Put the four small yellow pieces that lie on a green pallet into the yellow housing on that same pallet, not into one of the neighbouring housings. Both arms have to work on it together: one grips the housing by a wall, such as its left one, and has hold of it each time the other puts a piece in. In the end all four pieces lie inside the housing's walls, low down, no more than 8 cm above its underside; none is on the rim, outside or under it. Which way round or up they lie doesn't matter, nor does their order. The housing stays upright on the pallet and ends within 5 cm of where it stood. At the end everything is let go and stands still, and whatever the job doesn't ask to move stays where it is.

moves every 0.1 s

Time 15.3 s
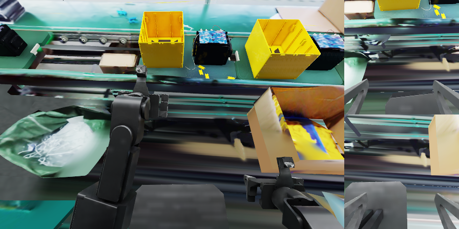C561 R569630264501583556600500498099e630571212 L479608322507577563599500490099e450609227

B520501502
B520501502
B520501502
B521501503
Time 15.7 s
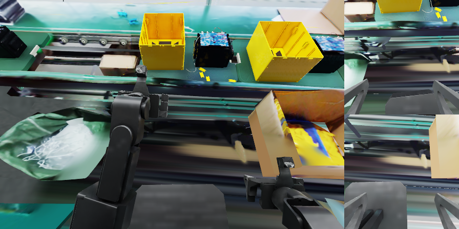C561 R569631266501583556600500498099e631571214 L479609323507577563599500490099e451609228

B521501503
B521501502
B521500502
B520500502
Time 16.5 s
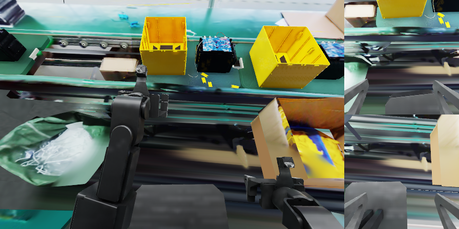C561 R570624265501583556600500498099e631565212 L480602323507577563599500489099e451603228

B521501502
B521501502
B521501502
B520501502
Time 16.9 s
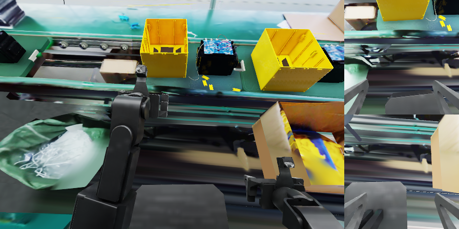C561 R568633265501583556600500498099e630573213 L478611323507577563599500489099e450611228

B520501503
B520501503
B520501503
B521501502
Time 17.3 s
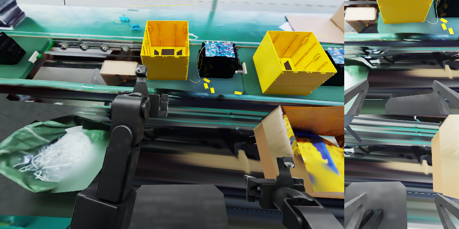C561 R571632262501583556600500498099e633573210 L482610320507577563599500489099e453611225

B521501502
B521500502
B521500502
B520500502
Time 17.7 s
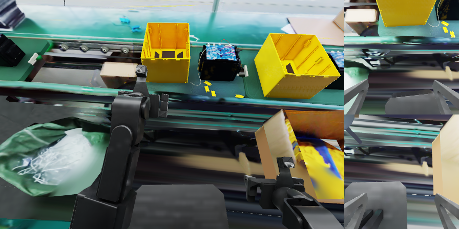C561 R568630263501583556600500498099e630571210 L479608321507577563599500489099e449609226

B520501502
B520501502
B520501502
B521501503
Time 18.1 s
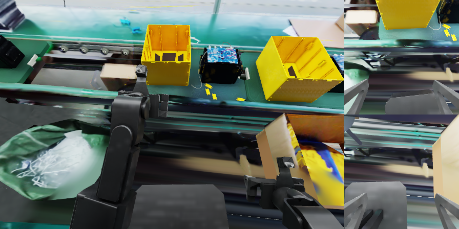C561 R568629268501583556600500499099e630569216 L478607325506577563600500490099e450608230

B521501503
B521501502
B521501502
B520501502
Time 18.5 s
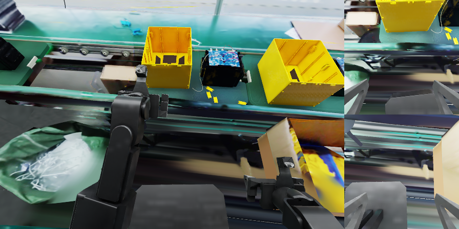C561 R570630265501583556600500498099e631571213 L480608323507577563599500490099e451609228

B520501502
B520501502
B520501503
B521501503
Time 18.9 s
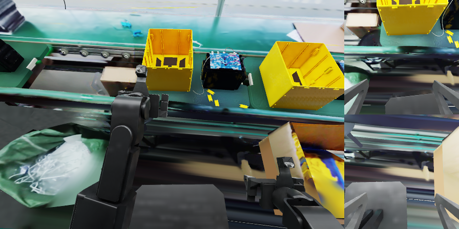C562 R570631265501583556600500498099e632571213 L480609323507577563599500490099e451610228

B521501502
B521501502
B521501502
B521501503
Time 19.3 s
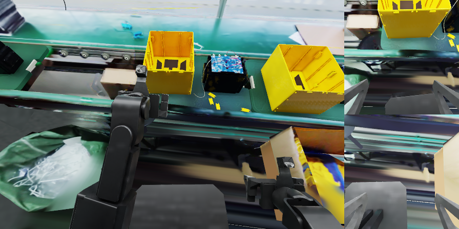C561 R570632267501583556600500499099e632573215 L480610324506577563599500490099e452611229

B520501503
B520500502
B520500502
B520500502
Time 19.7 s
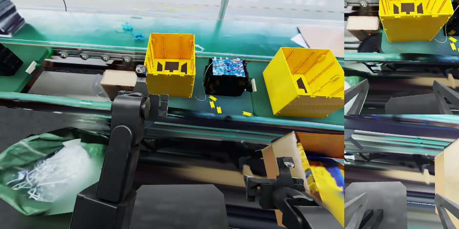C561 R572631262501583556600500498099e634572210 L482609320506577563599500490099e454610225

B521501502
B521501502
B521501502
B521501502
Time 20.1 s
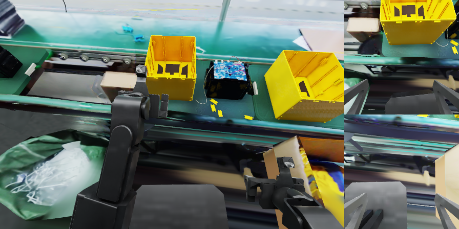C562 R569634268501583556600500499099e631574216 L479612326506577563599500490099e451612230

B521501503
B520501503
B520501503
B520501502
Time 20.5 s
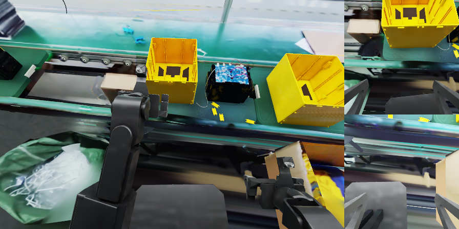C561 R569630264501583556600500498099e631570212 L479608322506577563599500490099e451608227

B520501502
B521501502
B521501502
B521501502
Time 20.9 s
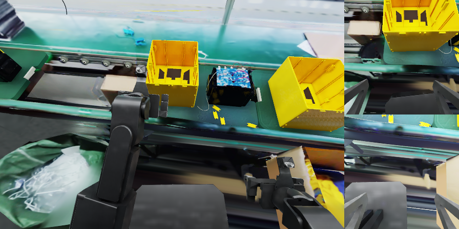C562 R570632260501583556600500498099e632572208 L481610318506577563599500490099e452610223

B521501502
B521500502
B520500502
B520500503
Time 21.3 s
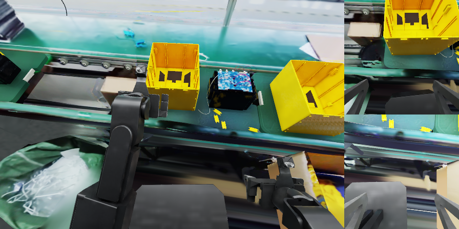C561 R566633265501583556600500498099e628573213 L477611323507577563599500489099e448611229

B520501503
B520501502
B521501502
B521501502
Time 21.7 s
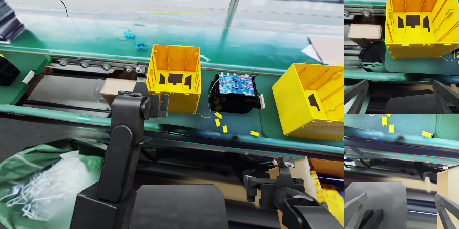C561 R570631265501583556600500499099e632572213 L480609323506577563599500490099e451610228

B521501503
B521501503
B521501502
B520501502
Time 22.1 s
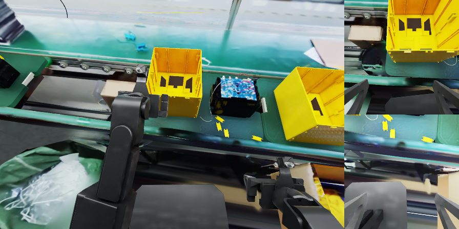C561 R568630267501583556600500498099e630570215 L478608325506577563599500490099e449608230

B520501502
B520501502
B520501502
B521500502
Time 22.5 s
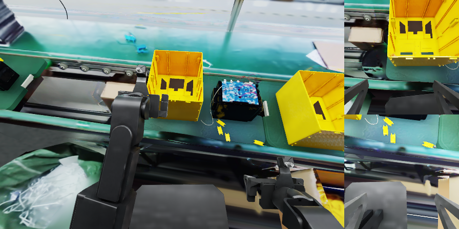C561 R569631265501583556600500498099e631572213 L479610323507577563599500489099e450610228

B521500502
B521500503
B521501503
B521501502
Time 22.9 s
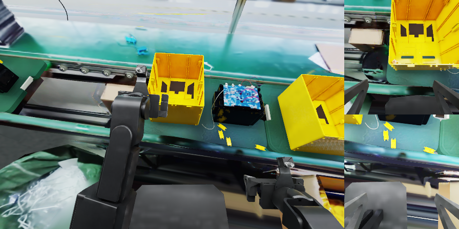C561 R569632264501583556600500499099e632573212 L480610321506577563599500490099e451611226

B520501502
B520501502
B520501502
B521501502
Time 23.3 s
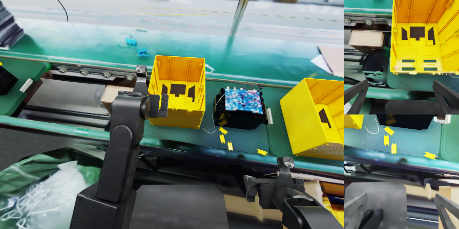C561 R569636265501583556600500498099e631576213 L480614322506577563599500490099e451614227

B521501503
B521501503
B521501502
B520501502
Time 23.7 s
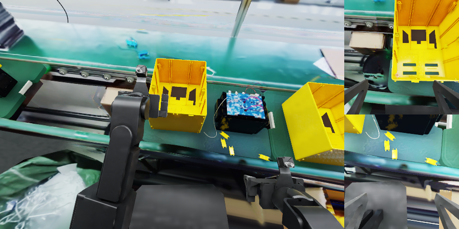C561 R564634263501583556600500498099e626574211 L474612321507577563599500489099e446612226

B520500502
B520500502
B521500503
B521501503
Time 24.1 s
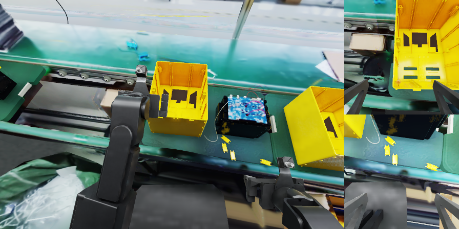C561 R572631266500583556600500500099e634572215 L481610321505577563600500491099e454610226

B521501502
B521501502
B521501502
B520501502
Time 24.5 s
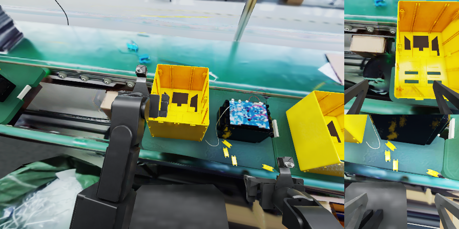C560 R572631266501583556600500499099e634572214 L482610323506577563599500490099e454610228

B520501503
B520501502
B520501502
B521500503
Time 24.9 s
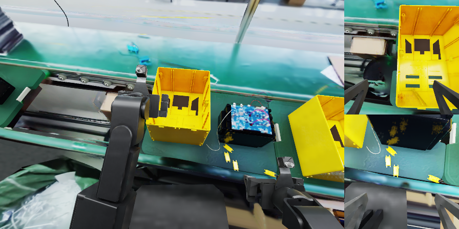C562 R565630263502583556600500497099e626570210 L476608322507577563599500488099e446608228

B521500502
B521500502
B521501502
B521501502
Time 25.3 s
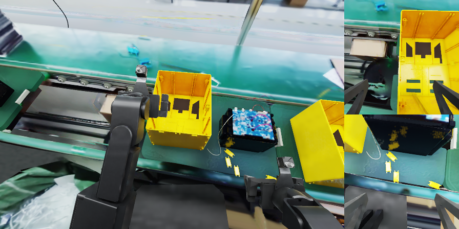C561 R570631266501583556600500499099e632571214 L480609323506577563599500490099e452610228

B516501502
B511501501
B506501501
hold
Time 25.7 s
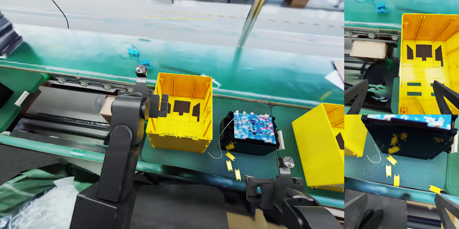C561 R570632265502583556600500497099e631573213 L481610324507577563599500488099e451611229

hold
hold
hold
R499506500499501501460 L500502500499500500460
R497513500497503501460 L500505500498500500460
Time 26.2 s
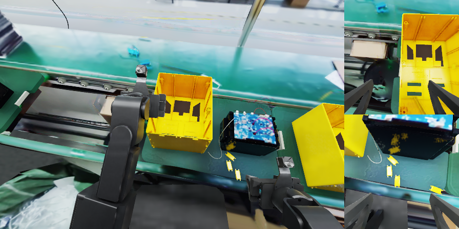C561 R569633265501583555600500497074e630574212 L481610324507578563599500488074e451611229

R494526499495506501460 L500511501497501500460
R490535501495507501478 L500517502495501500477e490498504
R492541503495506500494 L498520502495501501492e488498505
R493543504495505500500 L500518503496502502500
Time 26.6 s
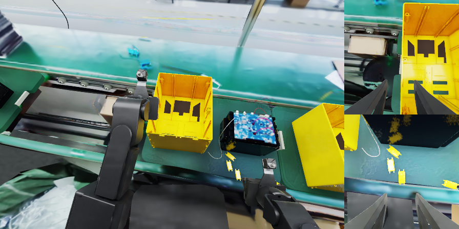C561 R565646265503587549599502490041e624581211 L480616324507581558599500488040e448610230

R498537505497504499500 L502514503496502501500
R500531507498503499500 L503512504497502500500
R503522506 L501508504
R503516507 L501507502498501500500
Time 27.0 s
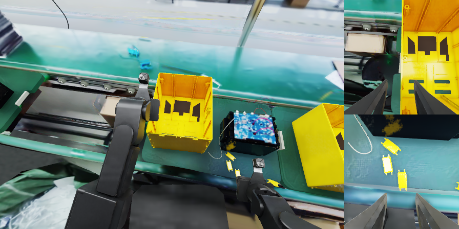C561 R565656267505588547599501488041e619586211 L480620324508583556599499486040e447610230

R501508504 L501504502e493498506
R500504502 L500501503e493498506
R499502502 L500500503
R499502502 L503500502
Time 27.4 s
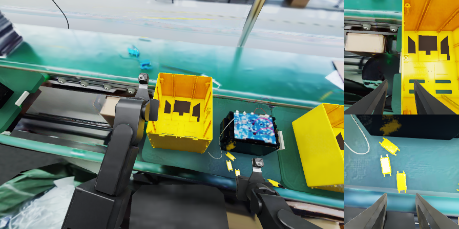C561 R566658267506588547599500487041e619586211 L480621325508583555599500486040e445610231

R499501501 L503500501
R498500501 L503500501
L502499502
L501499501
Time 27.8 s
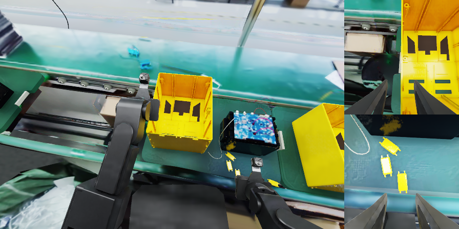C561 R565658267506588547599501487041e618587212 L480621325508583555599499486040e445610231

hold
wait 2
R502506504 L502506502
R503513508 L503512505
R505515510 L502516505
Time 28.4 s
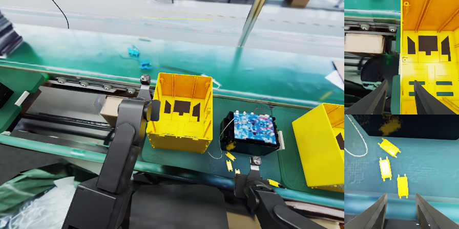C561 R565661270505588547599502487041e618587212 L481624326508583555599500486040e446610232

R504513508 L501514504
R503511505 L500510504
R502508503 L500507503
R501505501 L500505504
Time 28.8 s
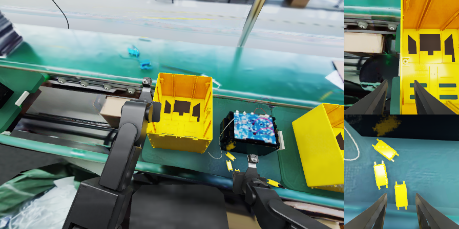C561 R566666272506588547599501486041e616589214 L481629327508583555599500486040e445610232

R500502501 L500505503e495498505
R500501501 L500506503e494498505
R499501500 L500505503
R500503500 L497505503
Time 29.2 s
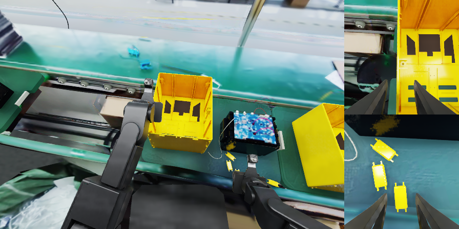C561 R566667272506588547599501486041e616589214 L482631328509583555599499486040e445610233

R499504500 L498504503
R501502500500501500469 L498502502500500501460
R500500500500501500469 L498500501500500501460
R497500499500499500482 L498498501500500501476
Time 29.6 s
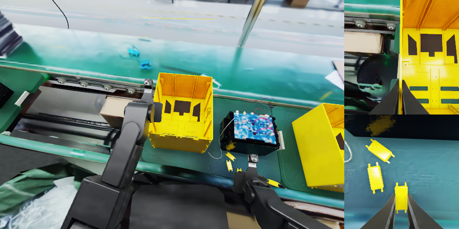C561 R568667273507588547599500485016e616589214 L481632329508583555599499486004e445610233

R495500498500499501495 L499498500
R496500499500499501495 L500497501
R496500499500499501495 L500498501
R496500498500499501505 L500497501
R496500498 L500498500
R496500498 L500498501
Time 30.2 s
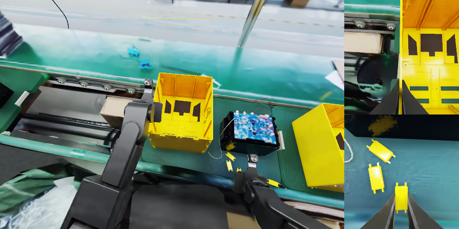C561 R567667273507588547599500485016e616589214 L481632329508583554599499486003e445610233

R496500498 L500498501
R496500498 L500498501
R496500498 L500498501
R496500498 L500498501
R496500498 L500498500
R496500498
R496500498
R496500498
R496500498
R496500498
R496500498
R496493496
R495487495
R493473497502496500500
R492462500504493499500
R490453506506490500500
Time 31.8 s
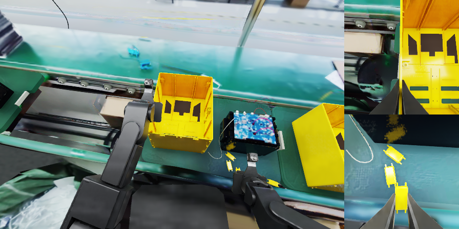C561 R563658272504587549599501489016e617588215 L481632329508584554599500486003e445610234

R490446516509487499500
R483440527512486500500
R478438530513485501500
R474440528511486501500
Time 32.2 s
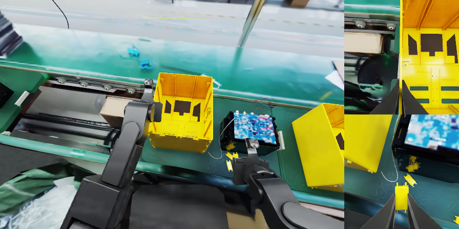C561 R555637283494579561600501508016e621585226 L481632329508584554599500486003e445610234

R474441527510488501500
R467446530508490501500
R462452531506491501500
R452464535503493503500
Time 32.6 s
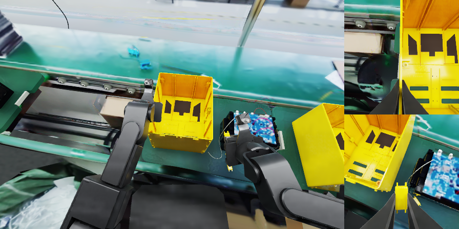C561 R543619296487575565598499521016e617587243 L481632329508584554599500486003e445610234

R451474534500495503500
R459493535496498500500
R468511535492500497500
R475532534485501494500
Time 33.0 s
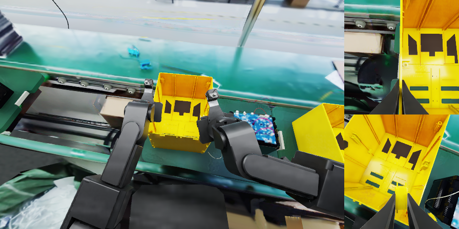C561 R525618308483581556597502526016e601592260 L481632329508584554599500486003e445610234

R478544533479502493500
R482549532477504492500
R482550528476504492500
R484550523477504492500e461491534
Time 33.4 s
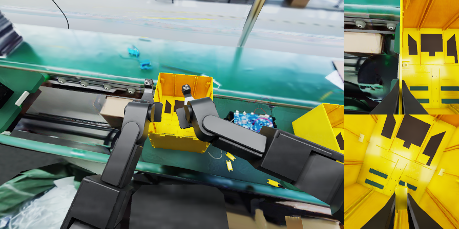C561 R514637318490597524597504524016e585592274 L481632329508584554599500486003e445610234

R488550520478504492500e461488533
R496546517483502491500
R499545510486503493500
R502539504489502495500
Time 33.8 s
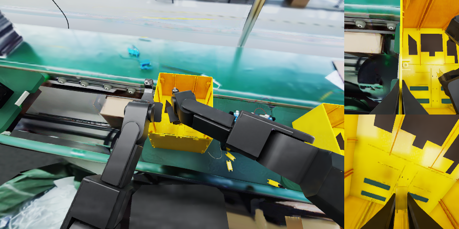C561 R508654324497600501597502523016e571589283 L481632329508584554599500486003e445610234

R505533503492503495500e481495509
R507521504495503497500e489493509
R508514505498500496500
R505509499
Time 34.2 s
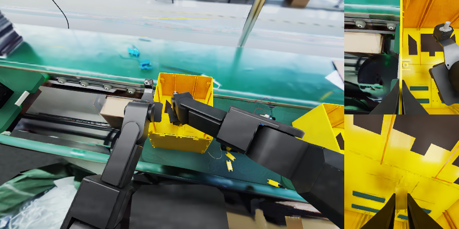C561 R509662326500600495598501520016e566588285 L481632329508584554599500486003e445610234

R502504497
R500501497
R501501498
R501501498
R501500498
R501500498
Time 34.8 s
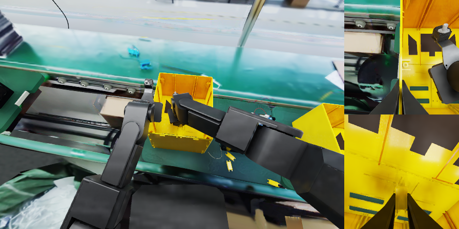C561 R510662325501600495598501520016e566588285 L481632329508584554599500486003e445610234

hold
hold
R501500499500500500514
R500500499500500500514
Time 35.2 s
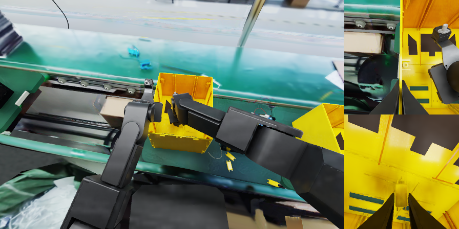C561 R510662325501600495598500520024e566588285 L481632329508584554599500486003e445610234

R501499499500500500509
hold
hold
hold
R502493500501500500500
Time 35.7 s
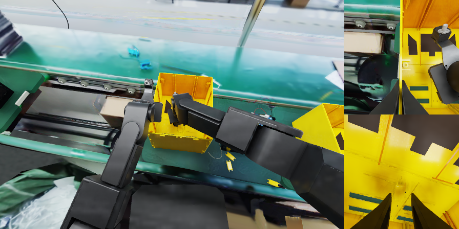C561 R509662325501600495598500520029e566588285 L481632329508584554599500486003e445610234

R501486499503500500500
R503473499507499502500
R510466499511499502500
R516459496517498503500
